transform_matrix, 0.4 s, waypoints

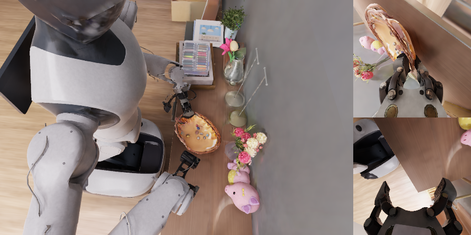R 281 -241 191, 11 23 -97, 91 -42 0, 121. L 286 144 37, 35 -60 -71, -22 69 -69, 8. Camera 270 -334 972, -5 44 -90, 99 11 0
right matrix: 0.410 0.906 0.109 0.281 0.875 -0.424 0.234 -0.241 0.258 -0.001 -0.966 0.191; gripper: 0.121
left matrix: -0.909 -0.221 0.352 0.286 -0.401 0.689 -0.604 0.144 -0.109 -0.691 -0.715 0.037; gripper: 0.008

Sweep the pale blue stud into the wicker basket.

left matrix: -0.909 -0.220 0.353 0.287 -0.402 0.688 -0.604 0.143 -0.110 -0.691 -0.714 0.032; gripper: 0.000
